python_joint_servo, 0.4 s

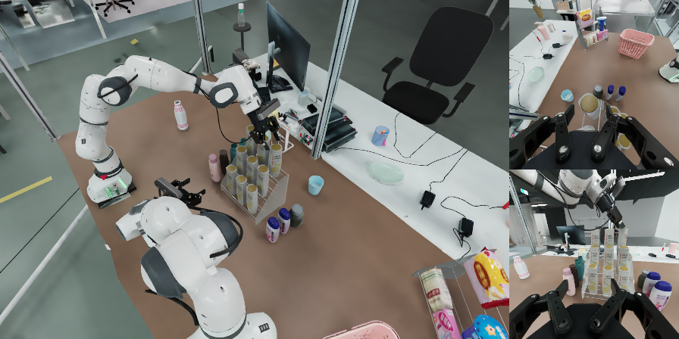R joints 68 12 22 -128 -93 105 138, 238 41 289, 95 20 -22, 21 -98 0, 88. L joints -27 26 -17 -82 -22 136 52, 572 -49 395, 11 -61 -79, -98 -18 0, 69. Camera -54 -692 1262, 42 51 -76, 78 -63 0
right.servo_j([1.193, 0.201, 0.381, -2.229, -1.626, 1.830, 2.405])
right.gripper.move(0.088)
left.servo_j([-0.464, 0.459, -0.302, -1.436, -0.388, 2.369, 0.907])
left.gripper.move(0.069)

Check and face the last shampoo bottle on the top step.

left.servo_j([-0.484, 0.504, -0.298, -1.409, -0.371, 2.396, 0.897])
